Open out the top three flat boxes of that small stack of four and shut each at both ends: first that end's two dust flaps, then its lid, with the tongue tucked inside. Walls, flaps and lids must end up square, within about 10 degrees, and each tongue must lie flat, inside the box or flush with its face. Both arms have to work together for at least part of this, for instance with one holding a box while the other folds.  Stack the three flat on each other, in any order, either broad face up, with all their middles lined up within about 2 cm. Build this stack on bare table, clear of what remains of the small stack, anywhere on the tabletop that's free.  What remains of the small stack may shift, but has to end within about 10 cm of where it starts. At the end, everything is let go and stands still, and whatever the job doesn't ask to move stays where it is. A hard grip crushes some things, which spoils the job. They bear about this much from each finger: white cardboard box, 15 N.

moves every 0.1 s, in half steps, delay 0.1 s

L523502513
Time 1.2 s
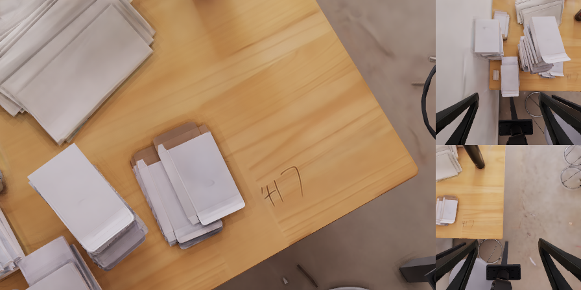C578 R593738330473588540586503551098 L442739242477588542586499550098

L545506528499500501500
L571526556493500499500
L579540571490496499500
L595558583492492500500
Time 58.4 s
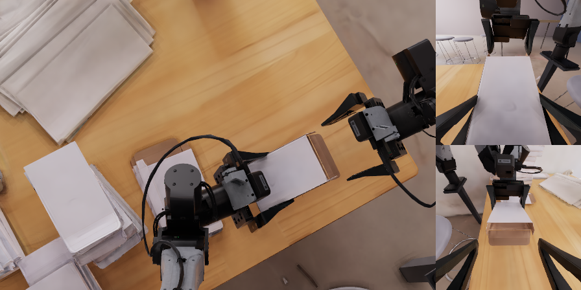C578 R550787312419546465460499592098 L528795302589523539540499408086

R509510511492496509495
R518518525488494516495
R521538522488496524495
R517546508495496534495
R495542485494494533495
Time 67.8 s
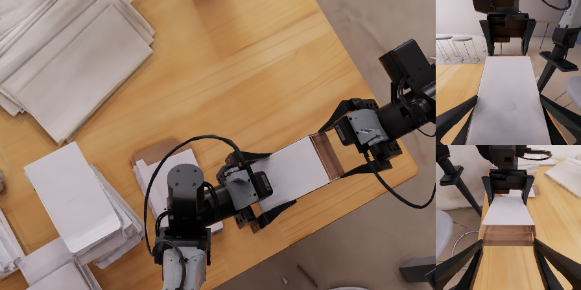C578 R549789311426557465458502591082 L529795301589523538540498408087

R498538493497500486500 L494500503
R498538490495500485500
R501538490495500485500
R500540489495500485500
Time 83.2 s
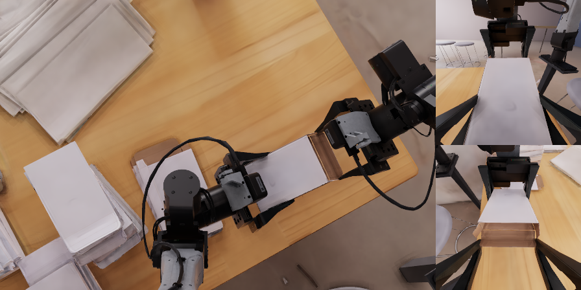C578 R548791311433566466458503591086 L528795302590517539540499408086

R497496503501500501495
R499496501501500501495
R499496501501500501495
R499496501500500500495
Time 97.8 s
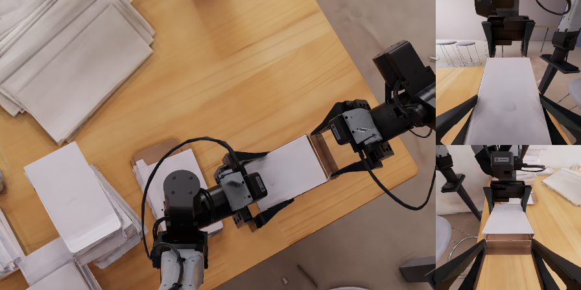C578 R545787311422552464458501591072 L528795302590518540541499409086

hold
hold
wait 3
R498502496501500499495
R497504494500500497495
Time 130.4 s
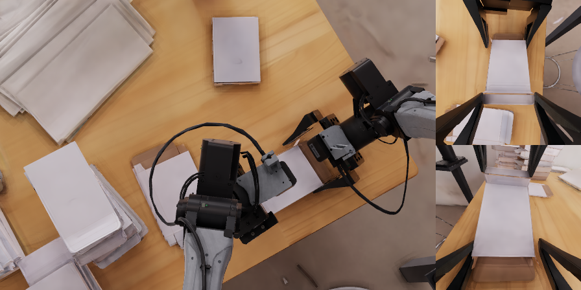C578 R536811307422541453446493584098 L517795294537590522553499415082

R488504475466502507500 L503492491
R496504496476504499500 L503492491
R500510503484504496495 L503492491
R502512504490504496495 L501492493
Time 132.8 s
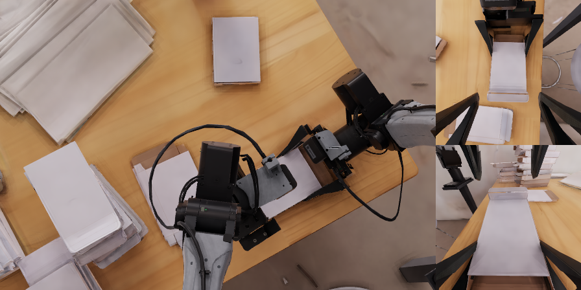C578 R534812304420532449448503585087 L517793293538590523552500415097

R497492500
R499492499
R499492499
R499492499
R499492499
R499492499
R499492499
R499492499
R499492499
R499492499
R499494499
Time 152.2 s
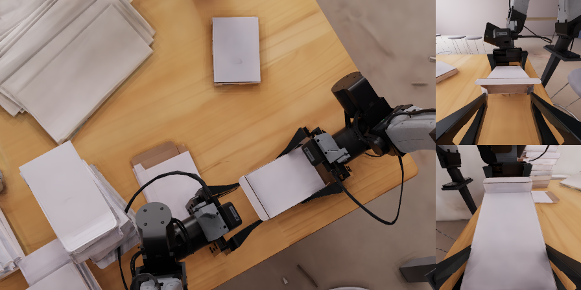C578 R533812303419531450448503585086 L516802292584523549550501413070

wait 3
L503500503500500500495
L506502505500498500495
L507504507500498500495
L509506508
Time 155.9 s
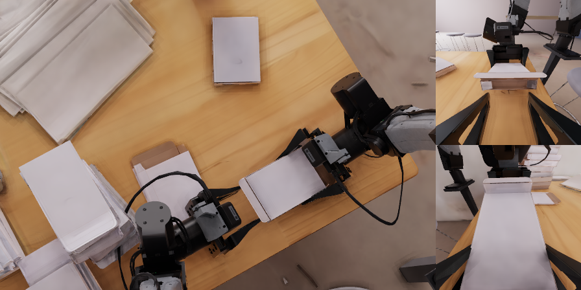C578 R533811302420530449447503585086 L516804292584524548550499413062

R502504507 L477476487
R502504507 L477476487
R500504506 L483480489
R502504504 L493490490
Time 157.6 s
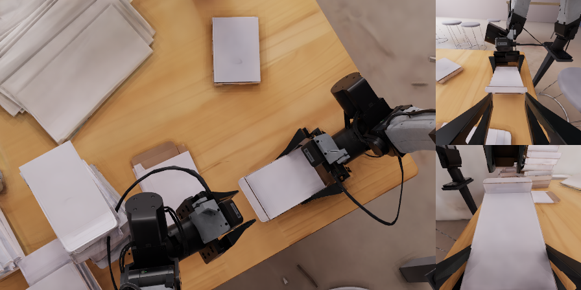C578 R533812303420531449447503585086 L514789289579542545550498413051

L537518545488496527495
L544524552494494524495
L544530555496494519495
L534540546495492514495
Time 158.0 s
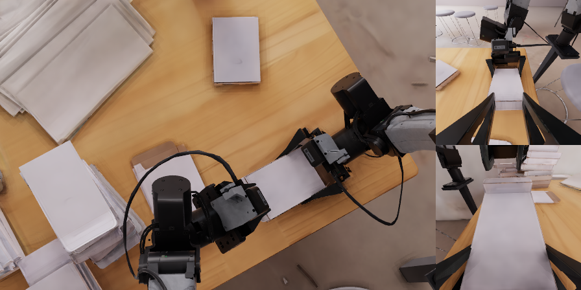C578 R533812303420531449447503585086 L520789292575551543549501413044

L524536542497492509495
L502538521496494502495
L483542503496498496495
L479526494500500494500
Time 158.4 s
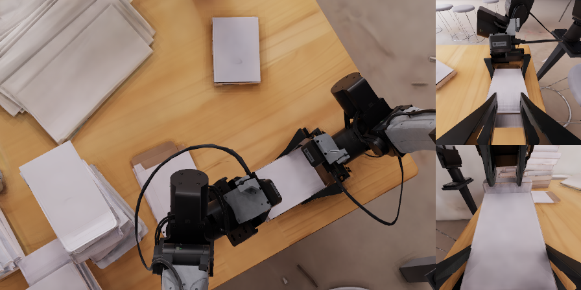C578 R533812303420531449447503585086 L523793295572553544550502414037

L478514488503500494500
L484526488501502493500
L488540486497502492500
L488540486495502487500
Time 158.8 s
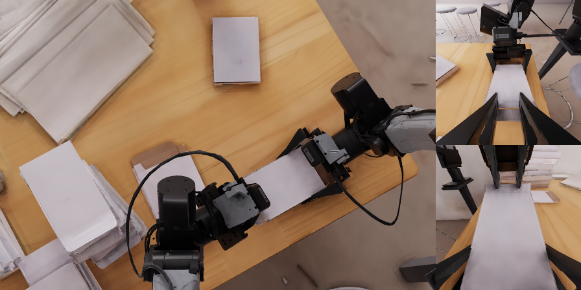C578 R533812303420531450448502585086 L519795294574550546552502414035

L490540488495500485500
L491544486497500480500
L492546485495502479500
L494548483492502482500
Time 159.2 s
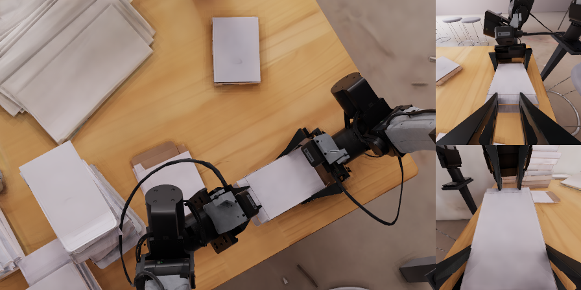C578 R533812303420531450448502585086 L516798293577542548552504415035

L498546484491502486500
L502542489494502483500
L505542491498502479500
L516540504495500485500
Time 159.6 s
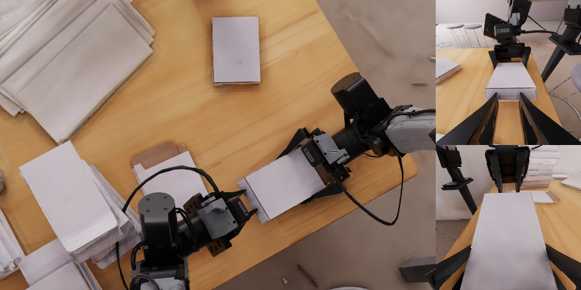C578 R533812303420531450448502585086 L515800292579535550551505414035

L525536515491500492500
L527530517491500497500
L526526519493500499500
L513516512496500499500
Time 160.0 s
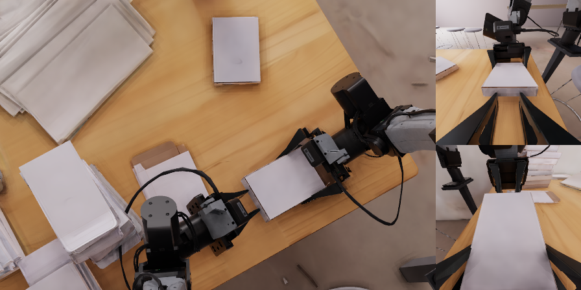C578 R533812303420532450448502585086 L517803293581532549551502414035

L503508503499500499500
L496508493
L487506485497502497500
R495480506503500503500 L490500485498502493500
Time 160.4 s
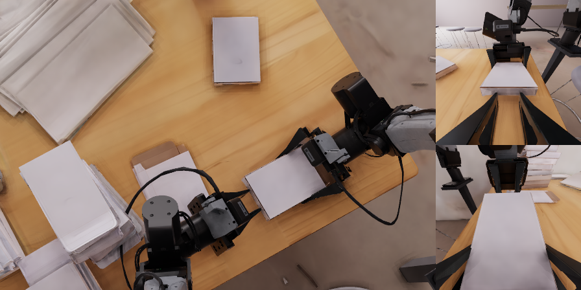C578 R533812303419532450448502585086 L517804292581532549551500414035

R492462512504500504500 L490486493501500490500
R493452510504500504500 L497478497505502489500
R492444509506500505500 L500476497504502487500
R495446506506500505500 L498478496501502487500
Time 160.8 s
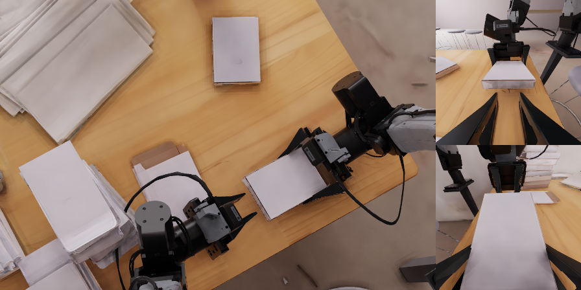C578 R533810303420532450448504585086 L515802291582528549551501414035

R497452503503500503500 L498480496501500487500
R497466503 L500478500502500489500
R496474504 L501478501504502490500
R495480506 L501486501501502493500
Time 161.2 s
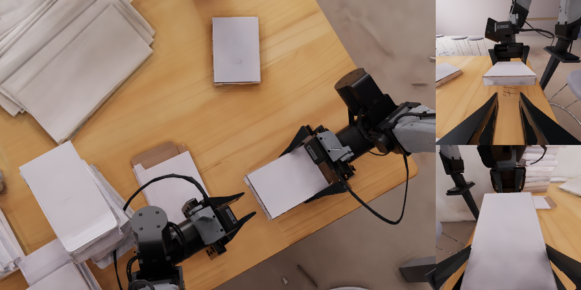C578 R534805302420532450448503585086 L514798291584522550551502414035

R495480506 L501492501
R495480506
R495480506
R495484506
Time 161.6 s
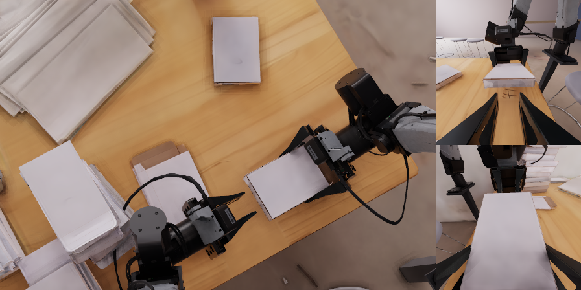C578 R534804302420532450448503585086 L515797291584521550550501414035

R496490504
R499494504
R499498501
hold
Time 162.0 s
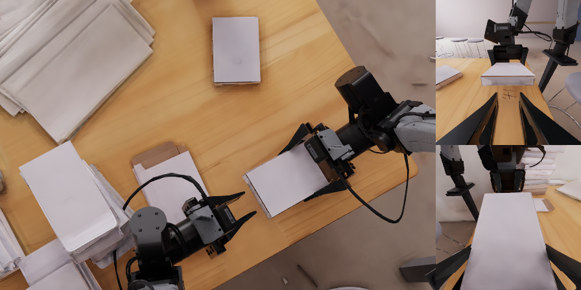C578 R533803303419531450448502585086 L515797291584520550551501414035

L516520504497498497500
L530540506496498496500
L530544515493498493500
L529542522490498493500
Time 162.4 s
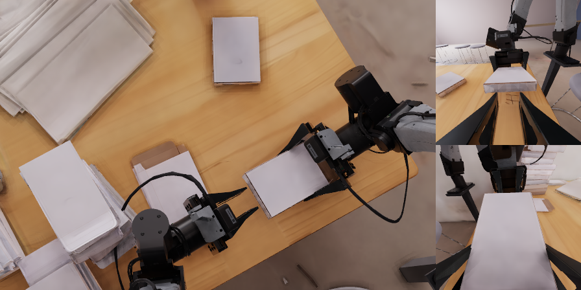C578 R533803303419532450448502585086 L516796293585516551550506414035

L522524523491496495500
L522514526494496497500
L515498525497496500500
L512484522501496501500
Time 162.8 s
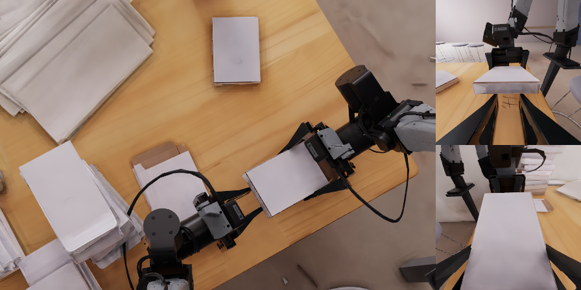C578 R533803303419531450448502585086 L520797294585514550550502414035

L503492511500496500500
L494498500500498500500
L487502493
L481504485
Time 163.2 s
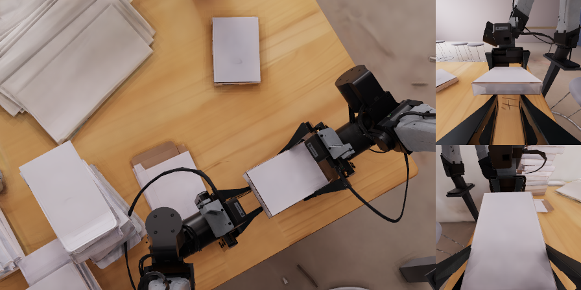C578 R533803303419531450448502585086 L520798294585515550550500414035

L475502480497500506500
L471496478496500513500
L469470495504498523500
L468450514514496529500
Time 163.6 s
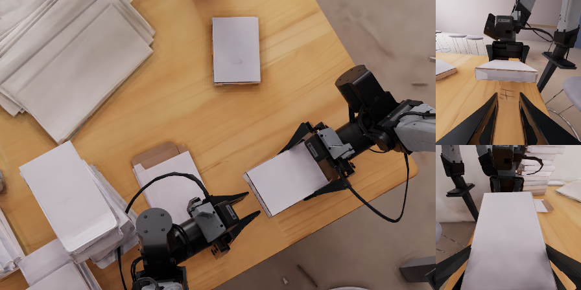C578 R533803303419531450448502585086 L515799290584522549551492415035

L491444522518500531500
L512444528518504531500
L519476526512502522500
L521502528509500514500
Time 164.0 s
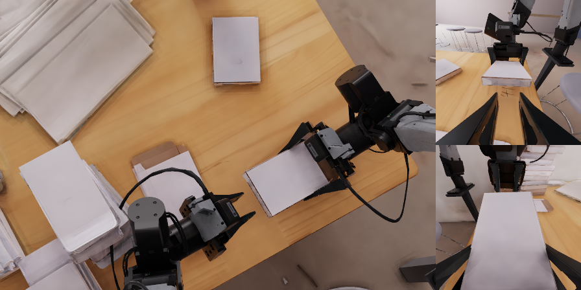C578 R533803303419531450448502585086 L514793290582530548551496414035

L515518525503498508500
L515524525500498506500
L516528524
L518526522
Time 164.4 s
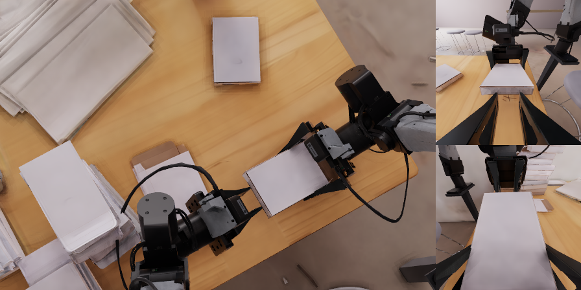C578 R533803303419531450448502585086 L517793292582532548551501414035

L509514514499498501500
L502504504
L485496505500498511517
L469488507501496520517
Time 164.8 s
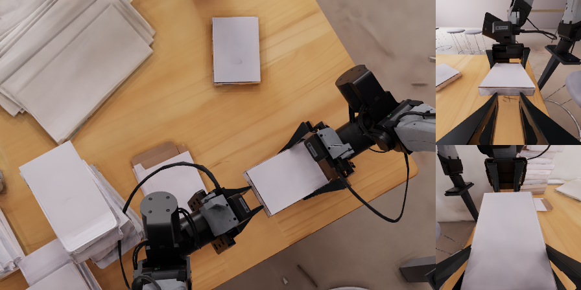C578 R533803304419532451449502586086 L517794292582533548551499414039

L478472506498500537528
L485450513500504552520
L494448519499506565530
L494458524498508572521
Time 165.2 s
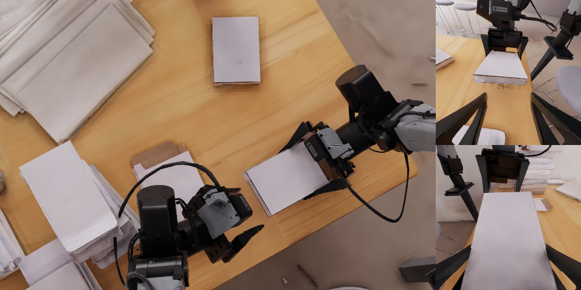C578 R533803304419532451449502586086 L515792288574555539551491414082

L497494527490504570516
L494522530484500564506
L492530529489498547500
L489534523493498531500
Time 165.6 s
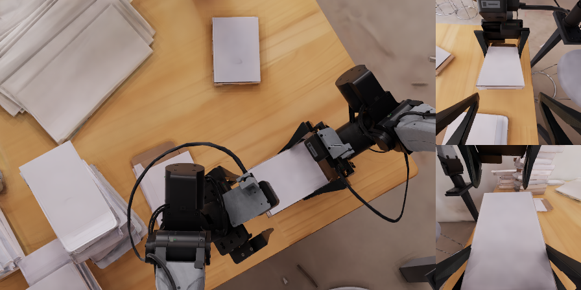C578 R533803304419531450448502586086 L517789290556576531550498414097

L489528515496498521500
L495516511499500513500
L500514508499502510500
L502512510499502507500
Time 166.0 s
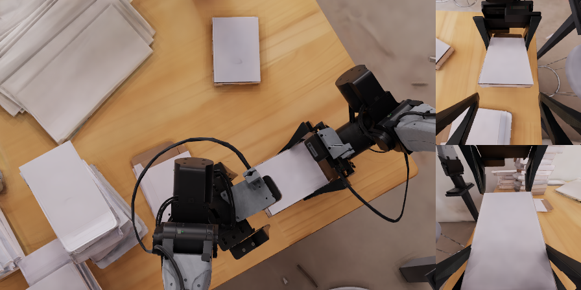C578 R533803304419531450448502586086 L515791291551580531552500415097

L503510508499502507500
L503510506
L501508501
L499504501
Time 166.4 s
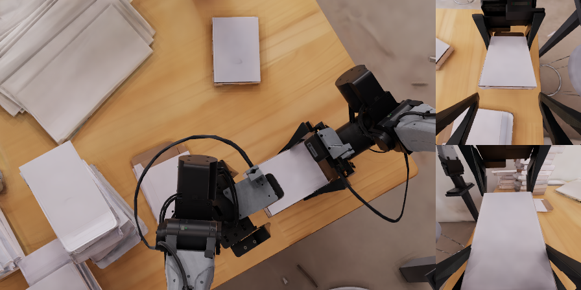C578 R533803303419531450448502586086 L515793292549582530552501414097

hold
hold
hold
hold
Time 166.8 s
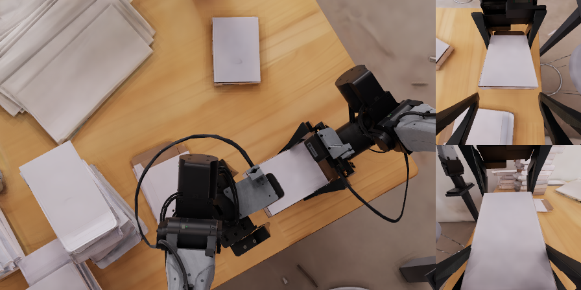C578 R533803303419531450448502586086 L515793292549582530551502414097

hold
L519506512501500499500
L535510527504502498500
L549514532
L551514534
L546512530
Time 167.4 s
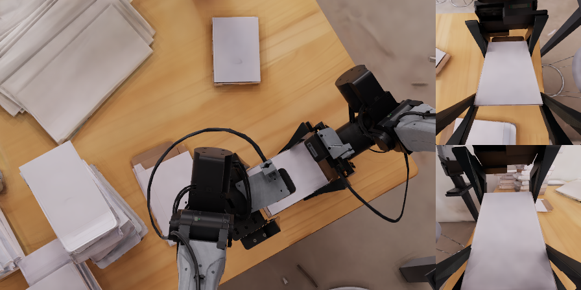C578 R533803303419531450448502586086 L522795296550581530548503412097

L542510531500494497500
L531508526500494497500
L522506520500494497500
L510502510500494497500
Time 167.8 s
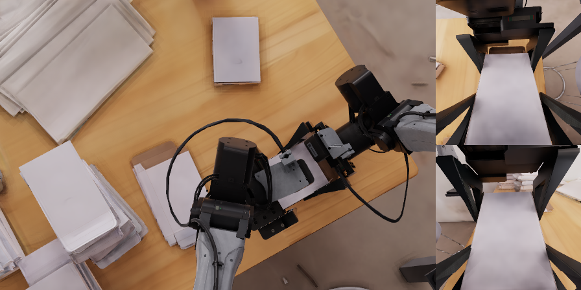C578 R533803303419531450448502586086 L528797299550581530548503412097

L503498503
L499498501499496499495
L497498500499496499495
L499498501
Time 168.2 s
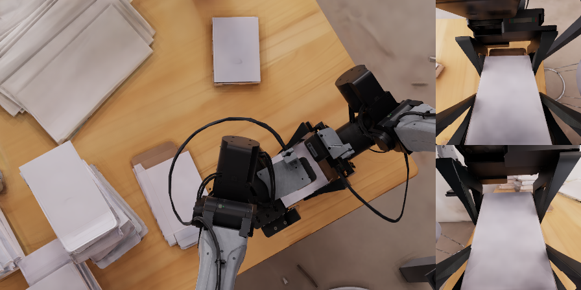C578 R533803303419531450448502586086 L528797299550581530549502413094

hold
hold
hold
L499498501499498499495
L499498501500498500495
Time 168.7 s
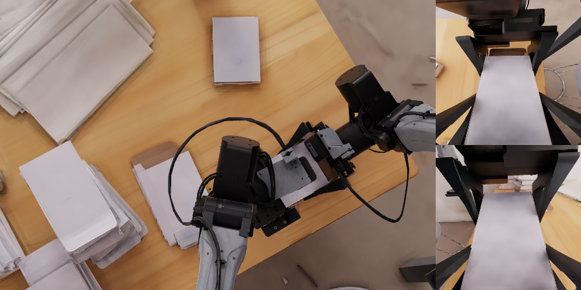C578 R533803303419531450448502586086 L528797299550581530549502413092

L499498501501498499495
L500498500501500499495
L499500499500500500495
L500500500500500500495
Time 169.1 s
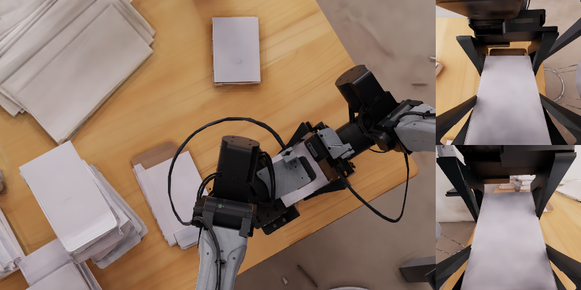C578 R533803303419531450448502586086 L528797299550581530550501413087

L500500500500500500495
R500500500499500499514 L500500500500500500507
R500500500499500499512
R500500500499500499507
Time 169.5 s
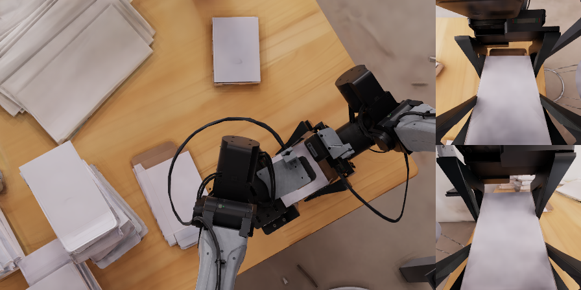C578 R533803303419531450448502586097 L528797299550581530550501413086

hold
hold
hold
R509496514504502498500 L493492496505502491500
R518494525508506497500 L487484493511504483500
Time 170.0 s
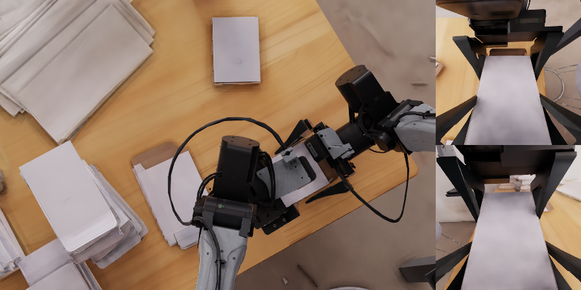C578 R534803303420532450448504585098 L529797300551581531550502413086

R524482533514506497500 L488486486515508473500
R529472536515508495500 L487480485517508467500
R535458538521508495500 L484476485517506461500
R538450538524510492500 L482478484514504458500
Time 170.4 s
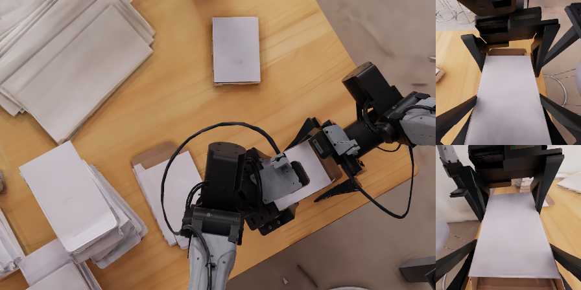C578 R539801305421536451450508586098 L529797300565567536546502411086

R538444536525510491500 L482496481508504456500
R537440534524510489500 L482514478504504455500
R535444530521510489500 L481518477503504456500
R533450529519510488500 L482524475500504456500
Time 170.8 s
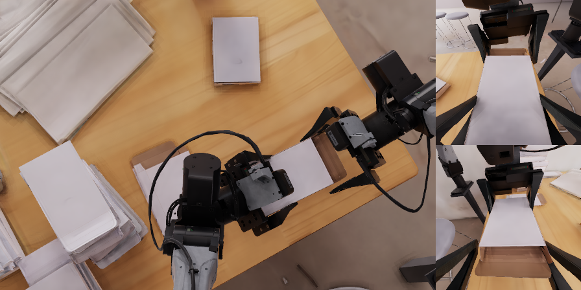C578 R544793307421543455454507588098 L529794300579547540543505410086

R528462520518508489500 L491524475496504461500
R523466516518508489500 L498520476492506465500
R516476512514506491500 L499516483489504473500
R513482512511506494500 L497514492489502482500
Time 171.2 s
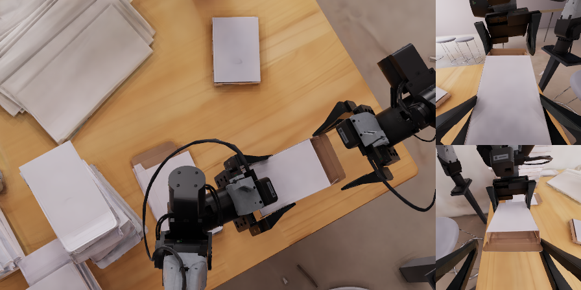C578 R548786307422548459456505590098 L529794300587527540540506409086

R509490514508504497500 L493516490487498491500
R507492512507504496500 L491518489487498493500
R507494512507504498500 L490520490489498498500
R506494514507504498500 L488520492490496499500
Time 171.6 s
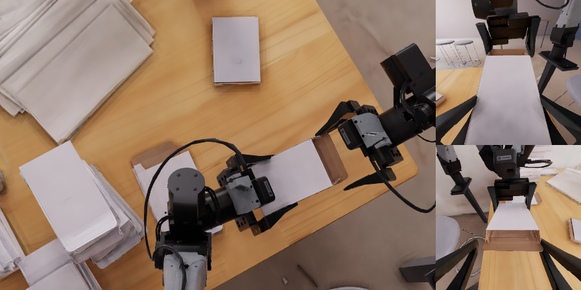C578 R548785307423550460456505590098 L530793300589522539539503408086

R506494514507504498500 L490520493493498499500
R506494514507504498500 L488520492493498499500
R505494513507504498500 L491520492493498499500
R503494508 L496514493
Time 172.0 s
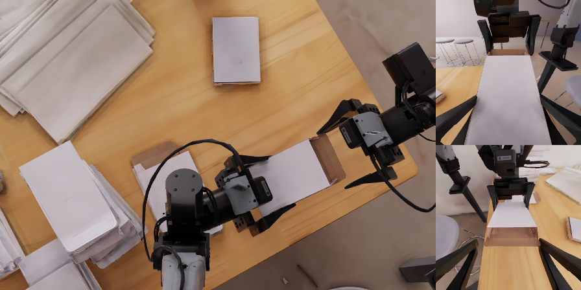C578 R549785308423551462458503591098 L528795299589523539541500409086

R500496506 L501506496
R499498504 L504500498
hold
hold
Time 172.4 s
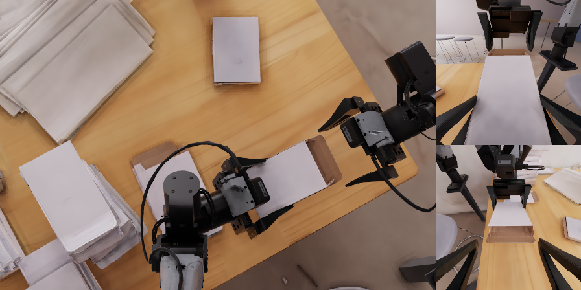C578 R549785309423552463458502591098 L528795299589523540541499409086

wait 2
R497518494489500509500
R495534487479500519500
R495540482472500524500
R500542470467498521500
R498514479479498513500
